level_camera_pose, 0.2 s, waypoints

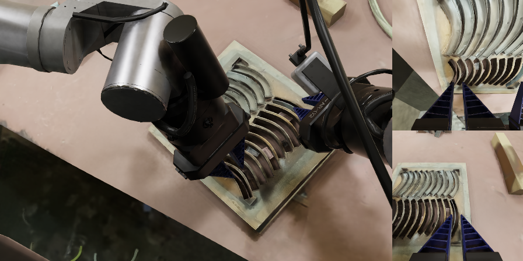R 41 647 261, -50 70 50, 70 0 71, 19. L -69 644 163, 18 97 -17, 69 0 72, 19. Camera 698, -19 93 33, 98 20 0
R510662315450570550570500571019 L483661291518597483569500572019

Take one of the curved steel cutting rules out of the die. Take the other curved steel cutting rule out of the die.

R510665315449570550570500571018 L482664290518597483570500572018
